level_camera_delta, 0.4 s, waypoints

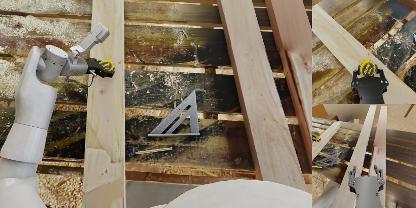R 501 578 208, -29 59 76, 94 3 33, 71. L -185 768 428, 36 83 43, 76 0 -65, 56. Camera 845, 0 94 35, 100 0 0

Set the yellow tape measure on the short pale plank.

L499513500500500500515
